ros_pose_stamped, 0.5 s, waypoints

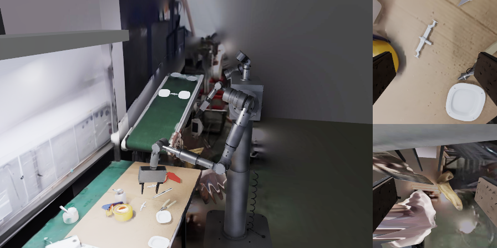R 295 -454 324, 55 -3 -83, -3 -100 2, 78. L 491 397 118, 19 -6 -98, -90 -42 -15, 78. Camera 88 1769 1053, 13 -93 -34, -99 -13 0
right_pose: {position: {x: 0.2948, y: -0.4542, z: 0.3237}, orientation: {x: 0.957, y: -0.010, z: 0.288, w: 0.011}}
right_gripper: {position: 0.0779}
left_pose: {position: {x: 0.4907, y: 0.3969, z: 0.1181}, orientation: {x: -0.837, y: 0.538, z: -0.097, w: 0.029}}
left_gripper: {position: 0.0780}

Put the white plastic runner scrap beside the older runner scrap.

right_pose: {position: {x: 0.2949, y: -0.4565, z: 0.3240}, orientation: {x: 0.957, y: -0.011, z: 0.288, w: 0.012}}
left_pose: {position: {x: 0.5330, y: 0.3995, z: 0.0510}, orientation: {x: -0.671, y: 0.740, z: -0.028, w: -0.033}}
